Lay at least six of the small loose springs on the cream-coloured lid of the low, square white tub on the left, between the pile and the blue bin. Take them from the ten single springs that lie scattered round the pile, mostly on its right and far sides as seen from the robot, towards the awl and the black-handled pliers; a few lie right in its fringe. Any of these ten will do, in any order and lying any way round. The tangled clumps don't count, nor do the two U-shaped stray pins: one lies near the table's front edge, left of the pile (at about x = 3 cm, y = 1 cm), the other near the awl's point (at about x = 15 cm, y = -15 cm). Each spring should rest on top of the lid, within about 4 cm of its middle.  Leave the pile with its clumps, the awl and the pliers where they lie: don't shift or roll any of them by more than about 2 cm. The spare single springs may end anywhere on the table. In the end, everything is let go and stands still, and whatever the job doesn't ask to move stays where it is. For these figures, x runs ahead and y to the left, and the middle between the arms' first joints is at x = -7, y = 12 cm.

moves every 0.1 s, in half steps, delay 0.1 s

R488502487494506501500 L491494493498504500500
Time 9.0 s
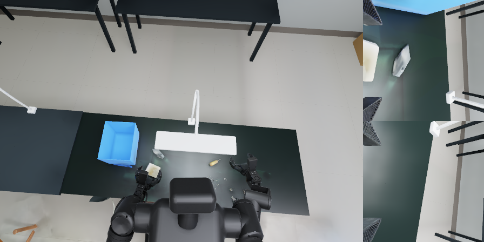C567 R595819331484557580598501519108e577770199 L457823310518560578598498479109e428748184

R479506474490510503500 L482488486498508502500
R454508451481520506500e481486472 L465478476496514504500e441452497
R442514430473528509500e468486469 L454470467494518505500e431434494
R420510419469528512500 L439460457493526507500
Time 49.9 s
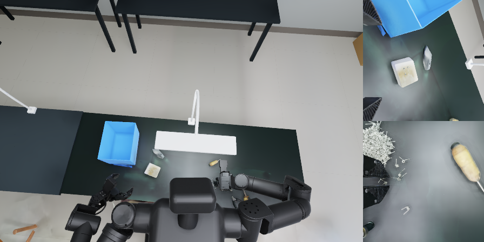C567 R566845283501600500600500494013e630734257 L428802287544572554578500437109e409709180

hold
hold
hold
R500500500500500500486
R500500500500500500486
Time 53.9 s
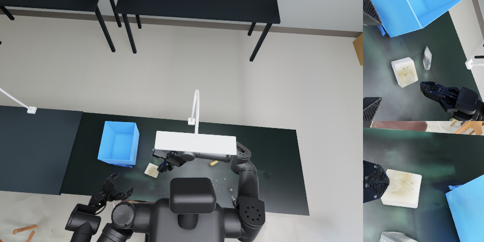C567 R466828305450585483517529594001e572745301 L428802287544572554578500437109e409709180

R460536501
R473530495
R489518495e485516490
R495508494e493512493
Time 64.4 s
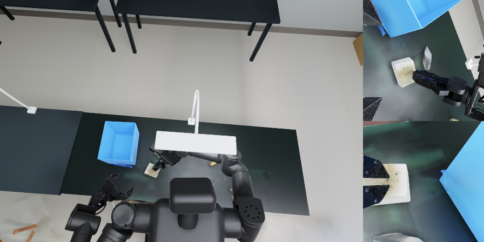C567 R459834308449585483539540583013e563749299 L428802287544572554578500437109e409709180

hold
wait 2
R512486501
R524472501
R556462500497518494500
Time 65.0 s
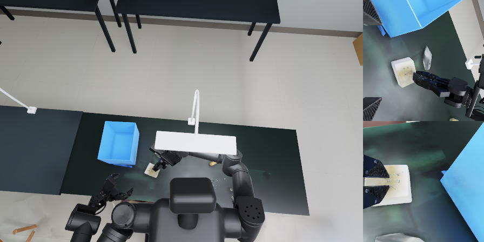C567 R461833308450585482539541582014e565749299 L428802287544572554578500437109e409709180

R580458497494534487500
R599474483490544485500
R602486476490550485500
R609502469488554483500
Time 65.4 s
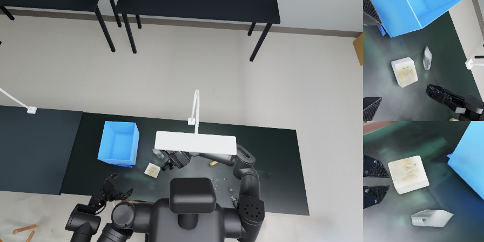C567 R477826307455589492563538568014e580752294 L428802287544572554578500437109e409709180

R607506468488552481500e589538419
R609508465488552481500e581532414
R605508464488554483500
R607510466488552483500
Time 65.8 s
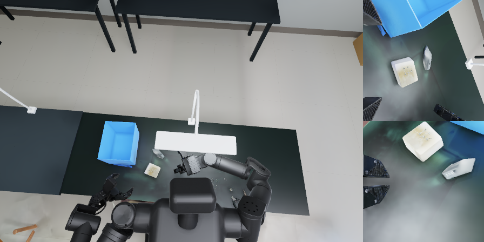C567 R500827302466594501588531535014e598758279 L428802287544572554578500437109e409709180

R607510464488552483500
R609510465490552481500
R607510466490552481500
R607514468490554481500
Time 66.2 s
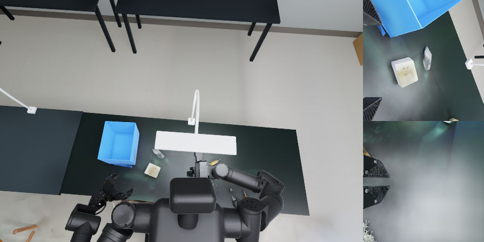C567 R522829297480598504598520497014e611757264 L428802287544572554578500437109e409709180

R607518470490554481500
R603522470488550481500
R602526474490550481500
R587528482492536487500
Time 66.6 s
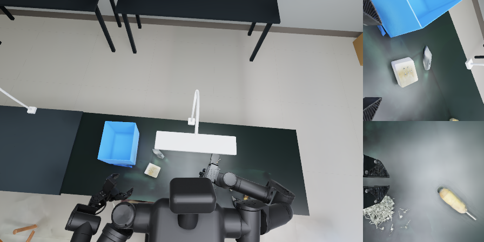C567 R543833292495600502591505459014e620754253 L428802287544572554578500437109e409709180

R571528484495520493500e530464482
R551522492498508498500e525466493
R538516496
R520508500
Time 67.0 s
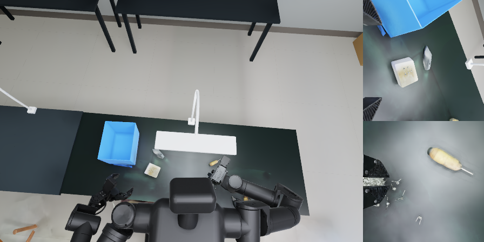C567 R556838289499600500585500447014e625748249 L428802287544572554578500437109e409709180

R508502501
hold
hold
R500506500
R502512500
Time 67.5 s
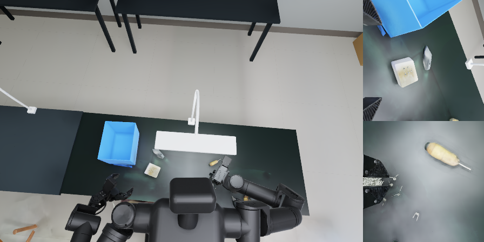C567 R557839289500600500585500447014e626747249 L428802287544572554578500437109e409709180

R502514498
R500512496
R500512496
R500514496
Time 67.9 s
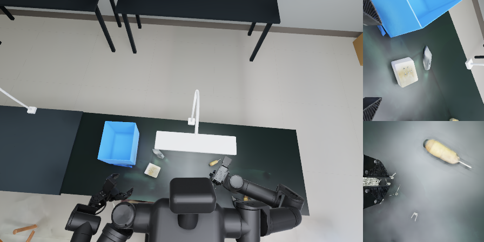C567 R558841289500600500585500447014e625747248 L428802287544572554578500437109e409709180

R502514496
R500514496
R498516498
R498510498
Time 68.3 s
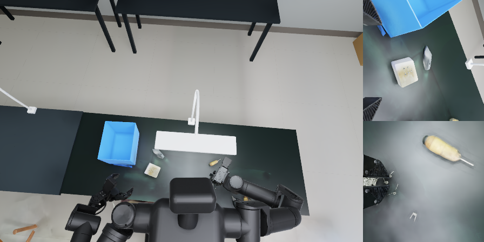C567 R558844289500600500585500447014e625748248 L428802287544572554578500437109e409709180

R498508498e499498510
R498508498e499498512
R502504502
hold
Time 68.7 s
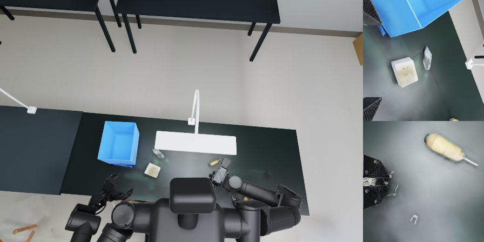C567 R558846289499600499585500447014e625748249 L428802287544572554578500437109e409709180

hold
hold
hold
R500500500502500498486
R500500500502500498486
